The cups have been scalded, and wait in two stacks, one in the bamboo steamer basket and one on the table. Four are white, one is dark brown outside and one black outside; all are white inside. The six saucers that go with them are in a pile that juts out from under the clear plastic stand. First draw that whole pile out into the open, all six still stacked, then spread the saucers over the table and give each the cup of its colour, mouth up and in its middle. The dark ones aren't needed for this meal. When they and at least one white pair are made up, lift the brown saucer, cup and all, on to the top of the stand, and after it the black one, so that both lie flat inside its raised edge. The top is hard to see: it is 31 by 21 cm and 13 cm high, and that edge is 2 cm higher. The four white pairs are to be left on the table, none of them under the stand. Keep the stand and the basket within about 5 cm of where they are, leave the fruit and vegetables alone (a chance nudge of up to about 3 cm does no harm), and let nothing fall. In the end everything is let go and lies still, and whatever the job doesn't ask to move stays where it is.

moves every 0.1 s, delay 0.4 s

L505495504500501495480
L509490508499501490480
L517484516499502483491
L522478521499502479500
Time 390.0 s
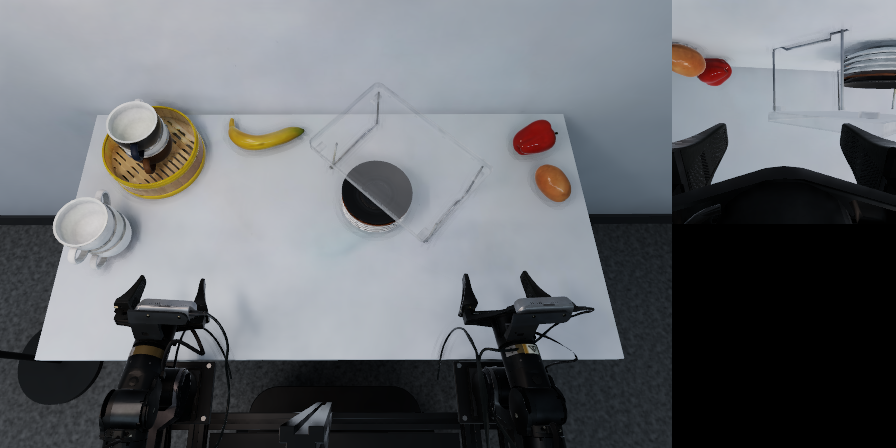C569 R572686299499531595400504497100 L426687297499538593401489503100

L527476525499502476500
L529477527498502475500
L531481528496502475500
L533483529496501475500
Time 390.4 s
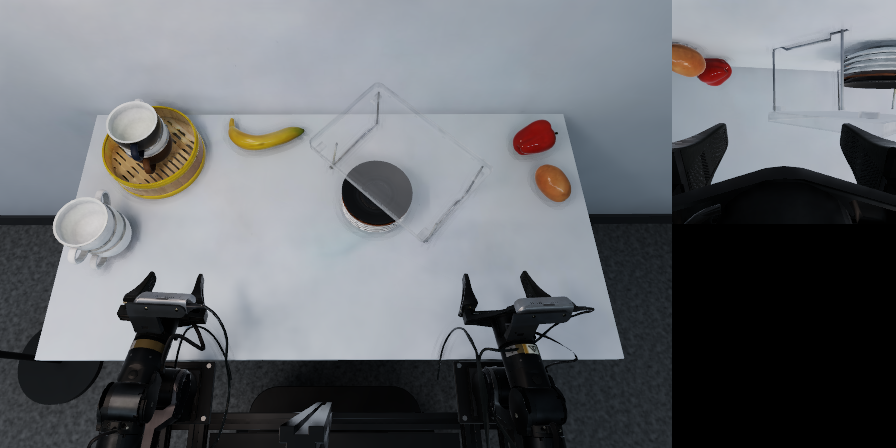C569 R572686299499531595400504497100 L430684300505541591400502505081

L535487530495501475500
L536490530494500475500
L525492521496500483500
L526496520495500483500
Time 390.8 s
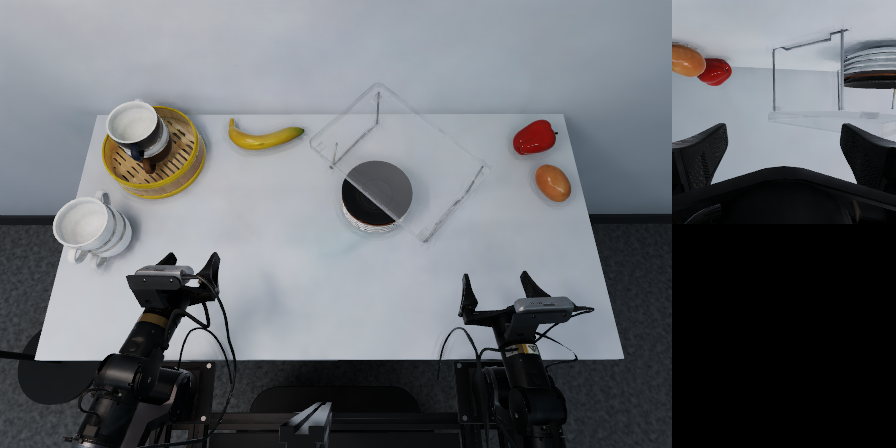C569 R572686299499531595400504497100 L439679308519542589404528507081

L530499522494500482500
L526499519495500485500
L529500519495501485500
L534503520494502484500
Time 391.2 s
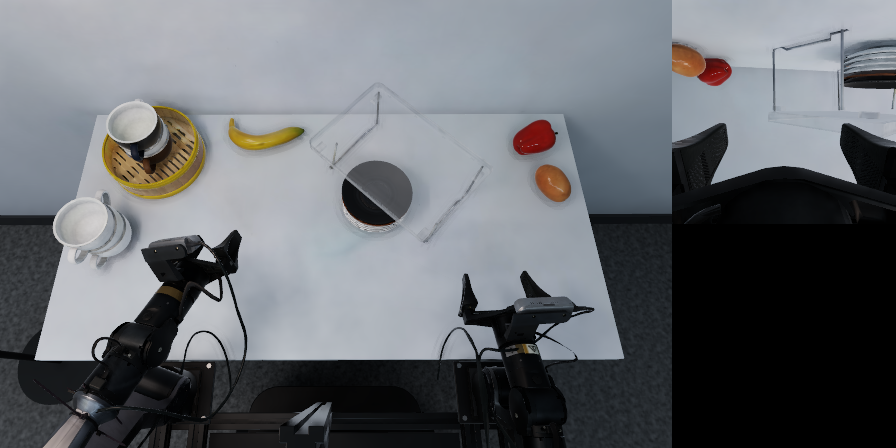C569 R572686299499531595400504497100 L449677315528543586412548505081

L531503517495502486500
L534506516494501486500
L537510515493501486500
L533509514494501486500
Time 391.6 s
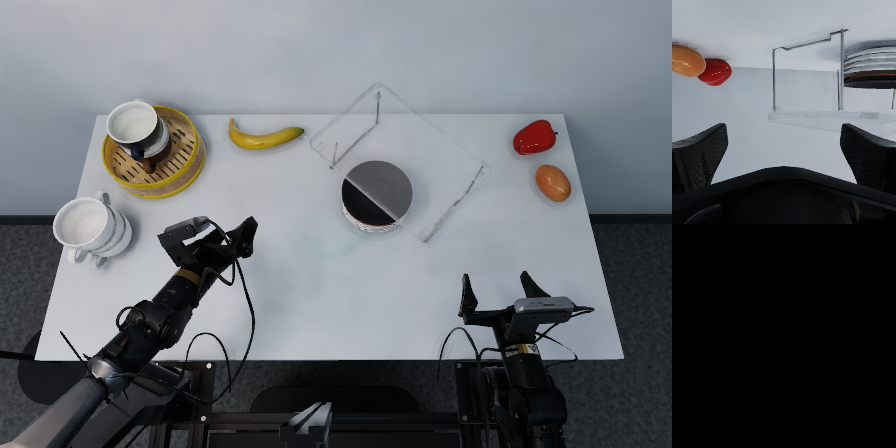C569 R572686299499531595400504497100 L458679321535545582422563499081

L534511513493500485500
L537514512492500485500
L537514510493501487500
L536517508492500486500
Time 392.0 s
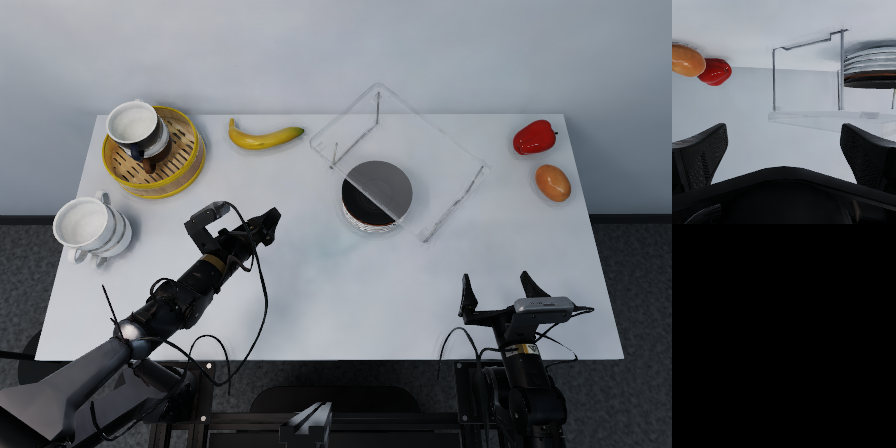C569 R572686299499531595400504497100 L468683326543546578432573494081

L537519507491500486500
L536520506491500486500
L536522503491500487500
L534522501492500488500
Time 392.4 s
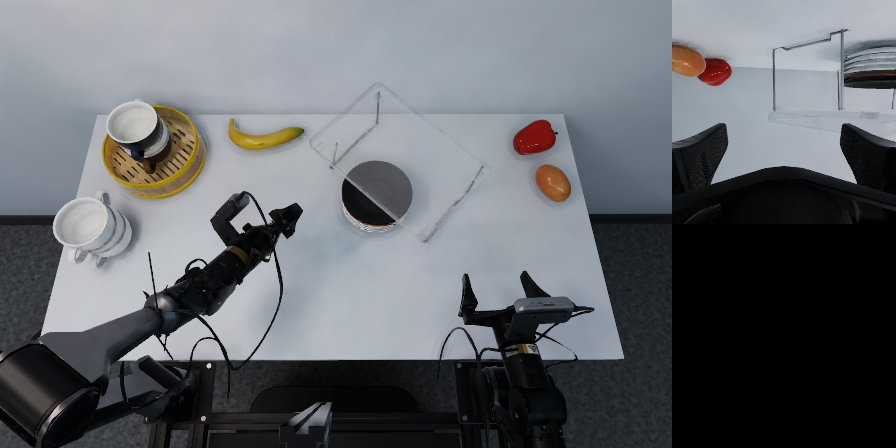C569 R572686299499531595400504497100 L479689329549547573442581487081

L531520499493500489500
L526517499494500491500
L517509500496499494500
L514508500497499495500
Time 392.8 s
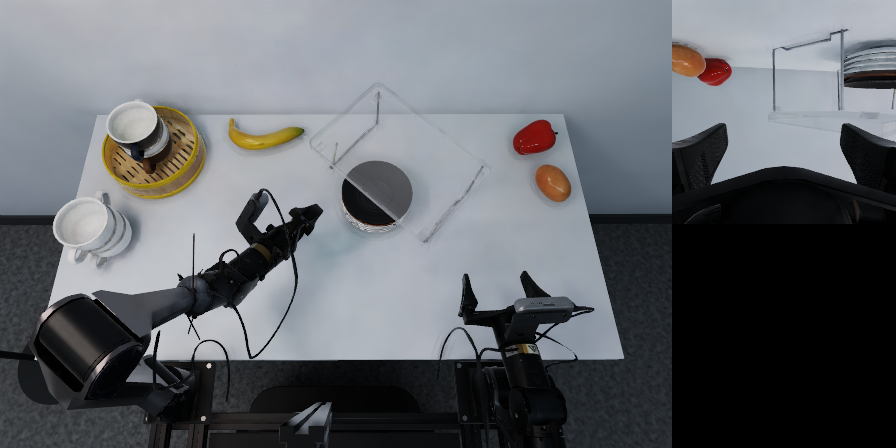C569 R572686299499531595400504497100 L490697329555548568454586477081

L512508500497499495500
L512509500497499495500
L511508499497500496500
L510506499498500496500
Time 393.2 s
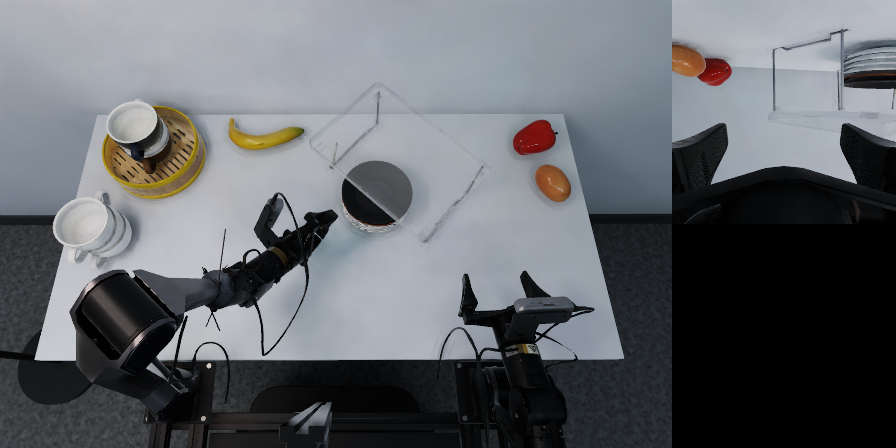C569 R572686299499531595400504497100 L496701329559548565460587472081

L510506499498500496500
L511506499498500497500
L511506499498500497500
L508504499
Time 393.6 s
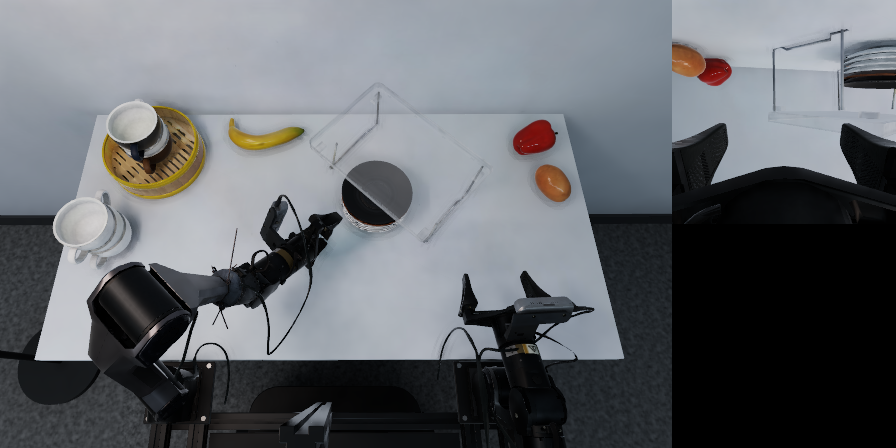C569 R572686299499531595400504497100 L498704328560548564464587468081

L505502500
L504500501
L503500501
L503500501
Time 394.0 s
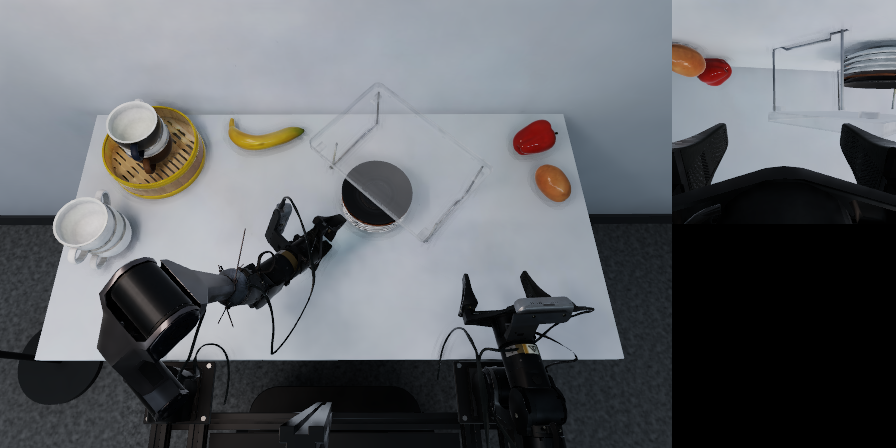C569 R572686299499531595400504497100 L501706328561548563465588466081

L502500501
hold
hold
hold
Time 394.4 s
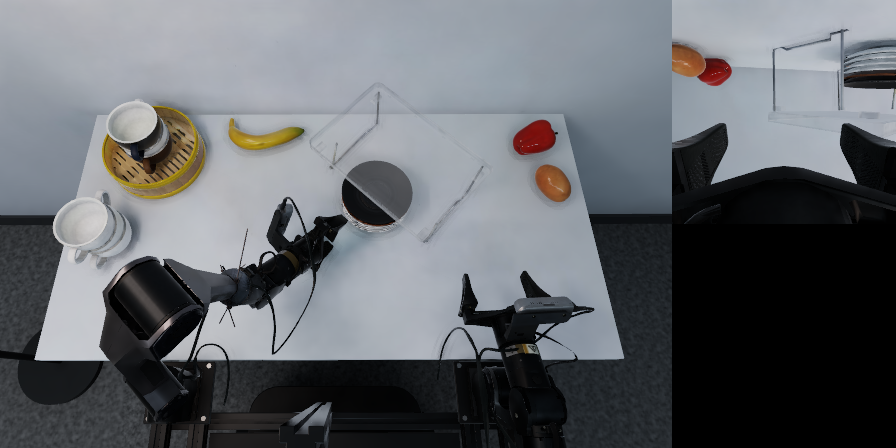C569 R572686299499531595400504497100 L501707328561548563466588466081

hold
L508505508
L515509515501500499500
L520511520
L520511522
L519507520
